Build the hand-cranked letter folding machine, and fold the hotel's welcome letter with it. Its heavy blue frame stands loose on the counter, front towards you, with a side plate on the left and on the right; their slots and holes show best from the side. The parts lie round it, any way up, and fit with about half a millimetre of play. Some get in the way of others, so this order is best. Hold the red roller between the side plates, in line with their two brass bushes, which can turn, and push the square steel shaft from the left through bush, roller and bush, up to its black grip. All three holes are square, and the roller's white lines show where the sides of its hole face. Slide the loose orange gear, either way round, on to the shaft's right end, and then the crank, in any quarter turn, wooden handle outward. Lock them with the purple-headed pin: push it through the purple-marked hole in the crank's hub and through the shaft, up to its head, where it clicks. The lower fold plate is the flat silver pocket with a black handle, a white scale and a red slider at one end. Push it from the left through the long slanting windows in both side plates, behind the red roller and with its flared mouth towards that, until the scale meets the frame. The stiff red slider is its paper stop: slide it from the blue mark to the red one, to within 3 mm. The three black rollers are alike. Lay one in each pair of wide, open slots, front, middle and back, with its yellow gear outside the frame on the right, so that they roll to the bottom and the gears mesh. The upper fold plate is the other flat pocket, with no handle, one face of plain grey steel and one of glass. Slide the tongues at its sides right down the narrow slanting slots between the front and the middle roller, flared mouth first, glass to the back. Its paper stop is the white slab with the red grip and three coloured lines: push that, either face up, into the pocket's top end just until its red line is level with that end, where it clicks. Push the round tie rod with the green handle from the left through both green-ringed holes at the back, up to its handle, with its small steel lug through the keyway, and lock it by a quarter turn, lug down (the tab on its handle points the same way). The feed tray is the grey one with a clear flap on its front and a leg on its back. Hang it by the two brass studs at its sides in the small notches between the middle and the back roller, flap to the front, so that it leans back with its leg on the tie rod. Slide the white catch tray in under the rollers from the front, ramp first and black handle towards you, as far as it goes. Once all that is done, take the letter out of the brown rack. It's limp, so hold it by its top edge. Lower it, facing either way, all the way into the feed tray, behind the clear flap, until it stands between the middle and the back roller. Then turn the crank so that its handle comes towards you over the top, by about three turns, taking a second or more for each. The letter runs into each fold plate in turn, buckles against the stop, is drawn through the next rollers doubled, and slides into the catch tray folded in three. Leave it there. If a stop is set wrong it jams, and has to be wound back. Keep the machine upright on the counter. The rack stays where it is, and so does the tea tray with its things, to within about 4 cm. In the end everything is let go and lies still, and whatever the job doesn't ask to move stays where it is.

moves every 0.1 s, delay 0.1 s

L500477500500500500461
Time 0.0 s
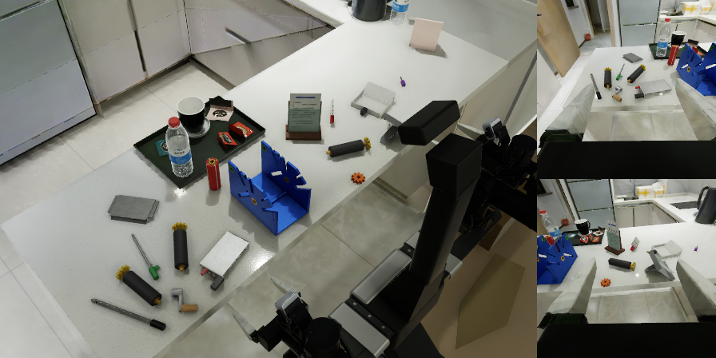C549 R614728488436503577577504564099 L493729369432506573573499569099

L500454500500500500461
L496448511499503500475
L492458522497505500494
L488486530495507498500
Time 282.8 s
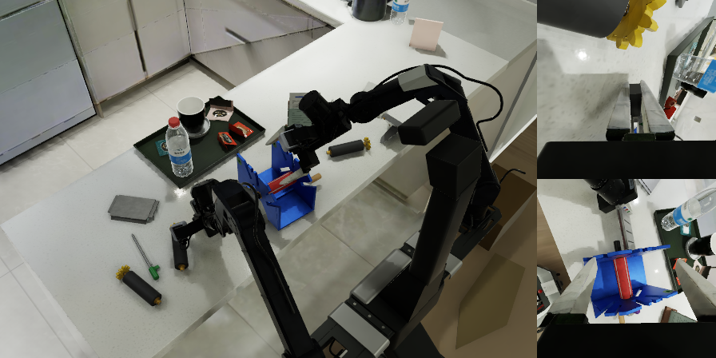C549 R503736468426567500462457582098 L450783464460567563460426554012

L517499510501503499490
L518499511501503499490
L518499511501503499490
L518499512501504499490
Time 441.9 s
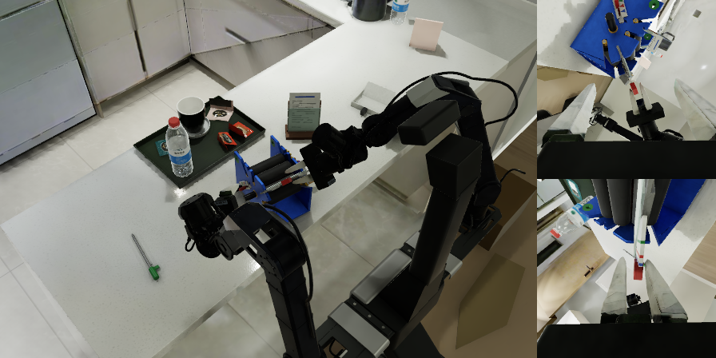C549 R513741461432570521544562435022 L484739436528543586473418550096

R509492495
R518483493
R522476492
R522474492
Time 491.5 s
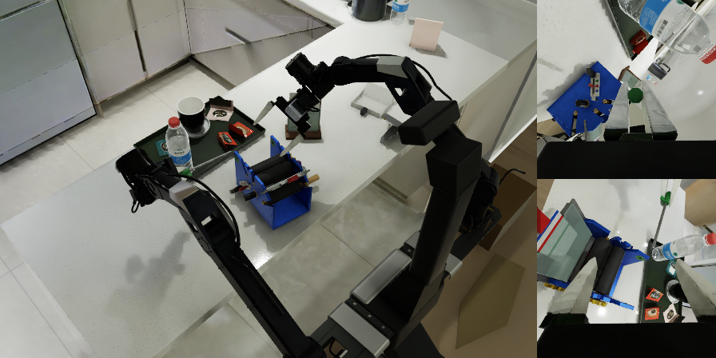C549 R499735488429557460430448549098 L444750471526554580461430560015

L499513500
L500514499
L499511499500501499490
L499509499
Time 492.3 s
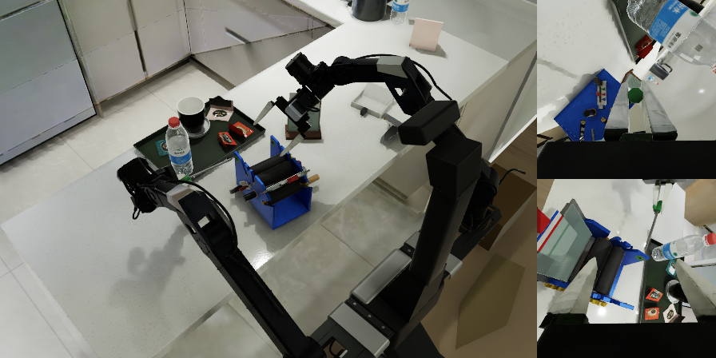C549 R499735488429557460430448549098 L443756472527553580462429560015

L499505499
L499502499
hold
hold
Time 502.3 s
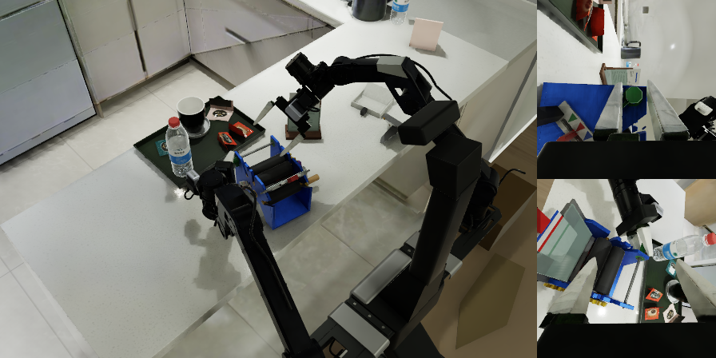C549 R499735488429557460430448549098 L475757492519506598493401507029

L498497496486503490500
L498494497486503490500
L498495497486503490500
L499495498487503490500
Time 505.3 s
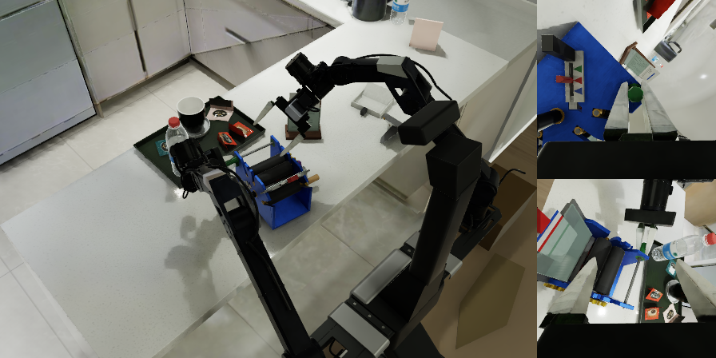C549 R499735488429557460430448549098 L474758491542545579461430560015

L500499501516499511490
L500499501516499511490
L500500501515499511490
L500500501515499510490
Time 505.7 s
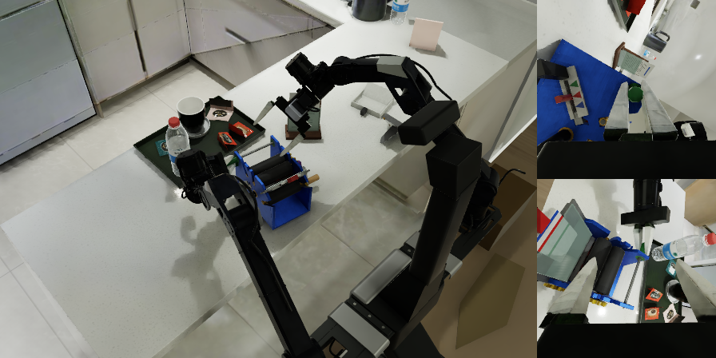C549 R499735488429557460430448549098 L474757491536530588474412540015

L500500501515499510490
L500499501516499511490
L500500501515499510490
L500500501515499510490
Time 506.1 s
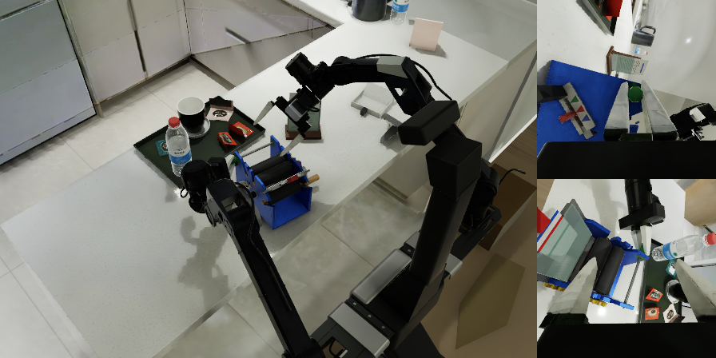C549 R499735488429557460430448549098 L474757491533516593485404522015

L500499501515499510490
L500499501515499510490
L500499501515499510490
L500500501509500506490
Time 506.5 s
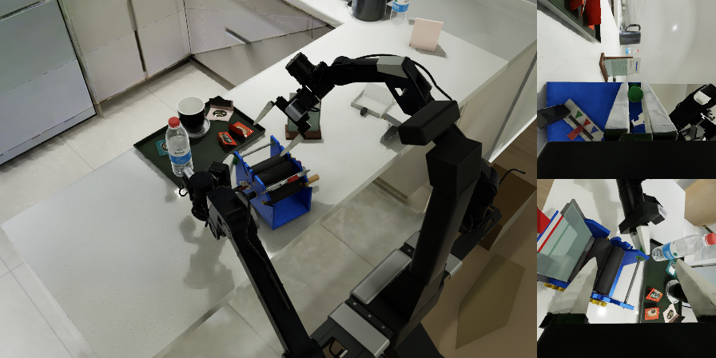C549 R499735488429557460430448549098 L474757491532500595499400501015

L500500501503500502490
hold
hold
hold
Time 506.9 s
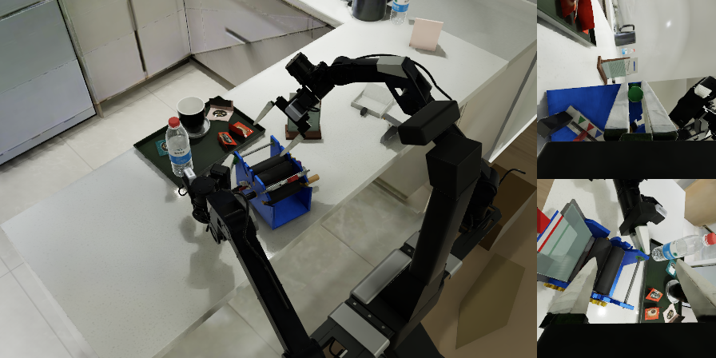C549 R499735488429557460430448549098 L474757491532496595502400495015

L500500501500500500514
L500500501500500500514
L500500501500500500511
L500502500
L500502500
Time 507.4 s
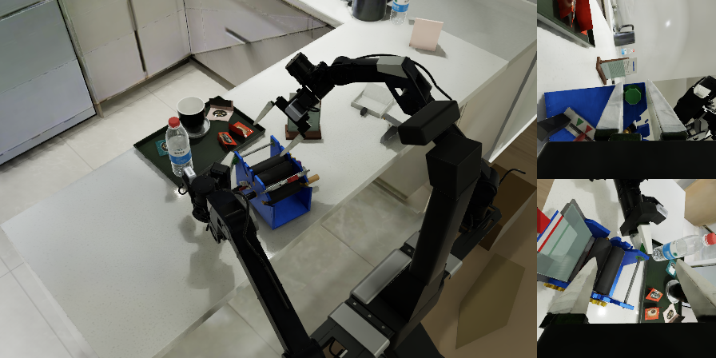C549 R499735488429557460430448549098 L474756491532495595503400494028

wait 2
L494501495
L489500492
L486501491
L485501491
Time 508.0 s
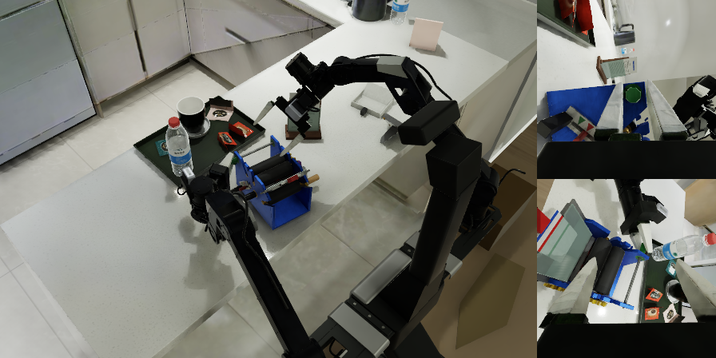C549 R499735488429557460430448549098 L473756490532496595503400494028

L489500493
L492500494
L493500494
L492500493
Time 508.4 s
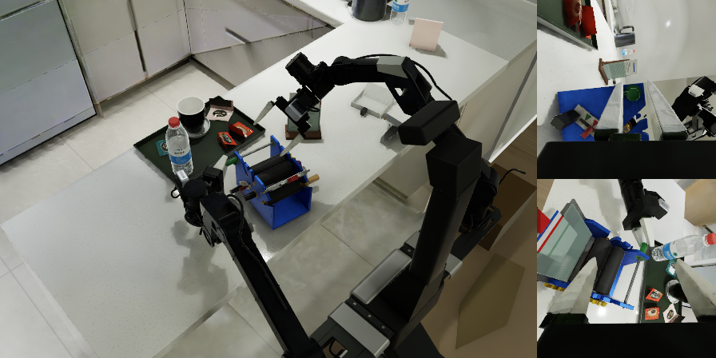C549 R499735488429557460430448549098 L469756488532496595503400494028

L491500493500500499500
L493500496
L496500498
L498500498
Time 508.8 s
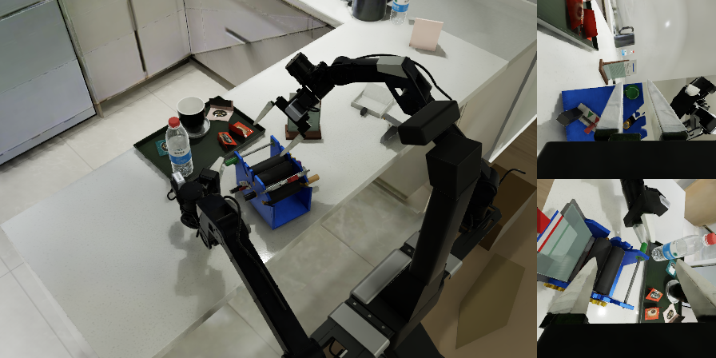C549 R499735488429557460430448549098 L467756487532495595503400494028

hold
L499501499
L498501499
L499501499
L499500499
hold
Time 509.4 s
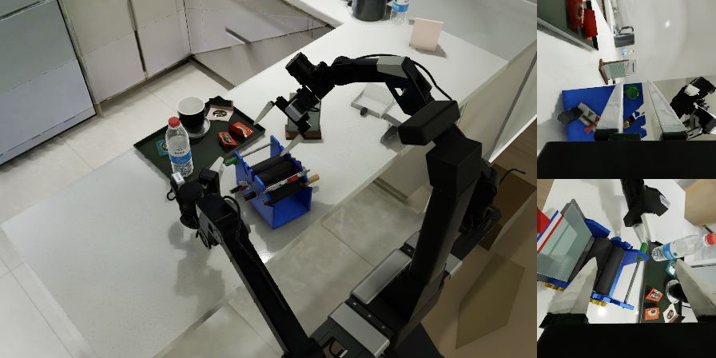C549 R499735488429557460430448549098 L467756486532495595503400494028

hold
hold
R513503505501508498460
R527505511502517497460
R524502506502511498460
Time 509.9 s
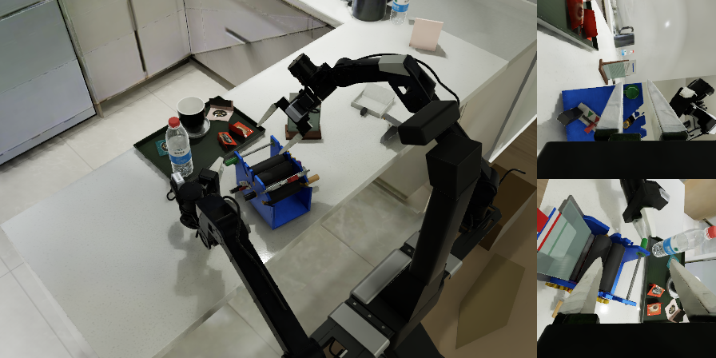C549 R501736489427559466434449554074 L467756486532495595503400494028

R526503507502511498476
R529508512502517496488
R524510507501511496500
R524504507501511498500
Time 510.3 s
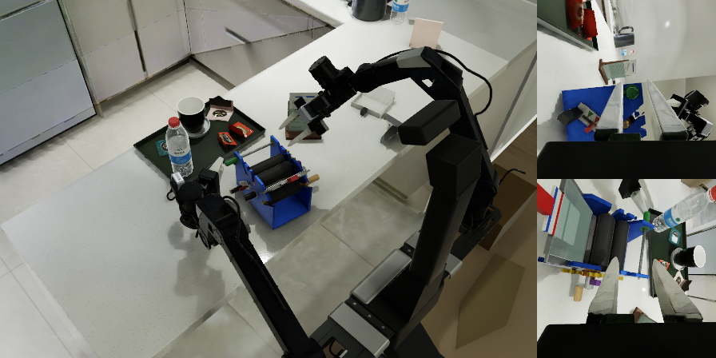C549 R512737493424563483443450565040 L467756486532495595503400494028

R529504512502517497500
R524504508501511497500
R523503507502511498500
R529505512502517498500
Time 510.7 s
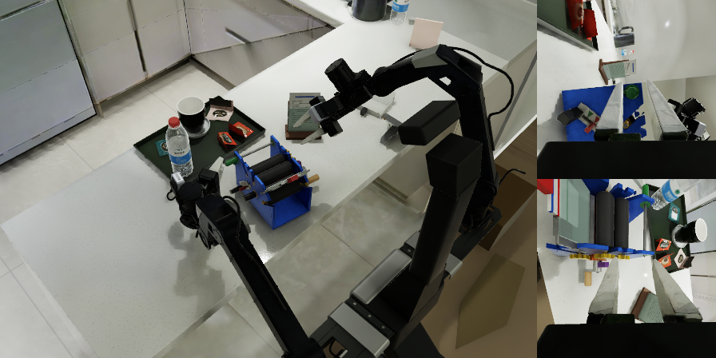C549 R520738497424565499456449574040 L467756486532495595503400494028

R523507506501511497500
R523503507502511498500
R529504512502516497500
R523505505501510497500
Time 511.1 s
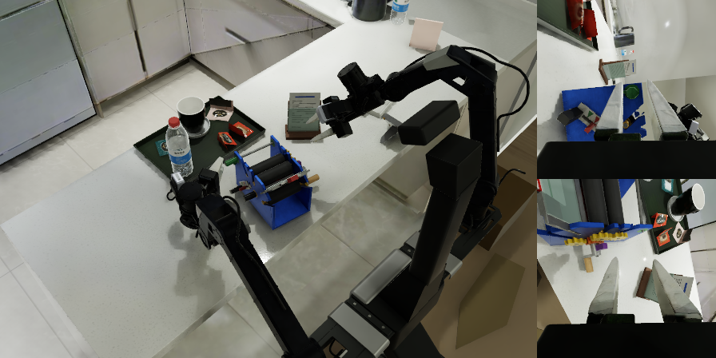C549 R532740501429568516469449581040 L467756486532495595503400494028

R522503506501511498500
R528505512502517497500
R522505507502511498500
R522504506502511498500
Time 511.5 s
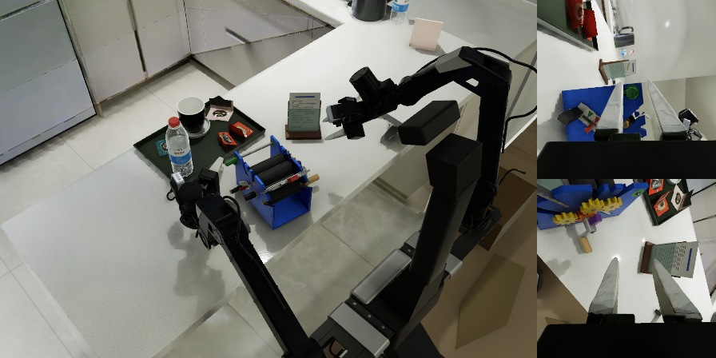C549 R540742505435570528481448584040 L467756486532495595503400494028

R529505510502516497500
R521503505501510498500
R522503505501510498500
R530506510502517496500
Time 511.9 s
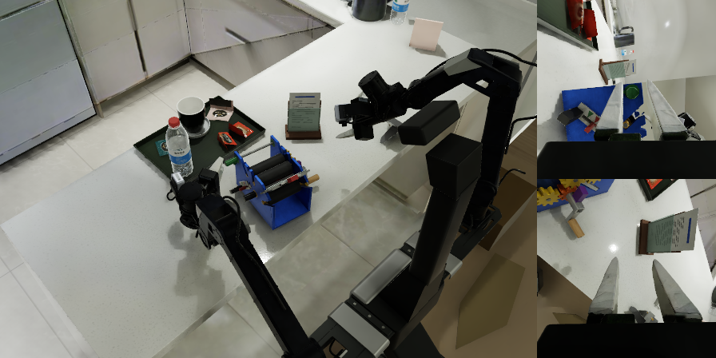C549 R549743508443571541494447585040 L467756486532495595503400494028

R521504506501511497500
R521505505501510497500
R530506510502516497500
R522505506501511497500
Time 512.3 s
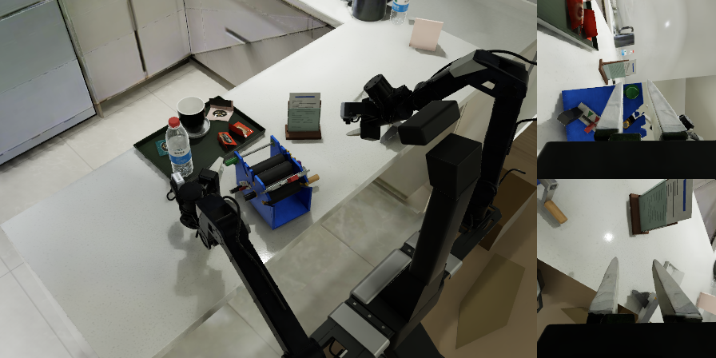C549 R560745513457571555512444582040 L467756486532495595503400494028

R522505506501511497500
R530505510502516496500
R523505506501510497500
R523505507501511497500
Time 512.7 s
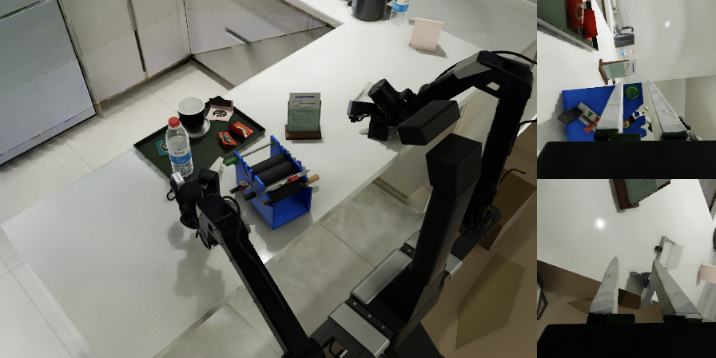C549 R568746515468572562522442579040 L467756486532495595503400494028

R531506511501517496500
R523505507501512497500
R523505507501511497500
R531505510502516496500
